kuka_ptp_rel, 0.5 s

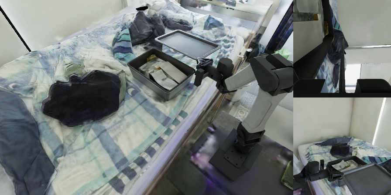R joints -32 99 35 60 -25 -88, 412 -223 159, 99 -13 -6, 5 -6 100, 11. Camera 70 500 722, 48 -43 -76, -70 -71 -4

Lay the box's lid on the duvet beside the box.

PTP_REL {A1 -7.02, A2 9.03, A3 5.86, A4 -2.75, A5 -7.18, A6 -3.31}
GRIP(0.0)
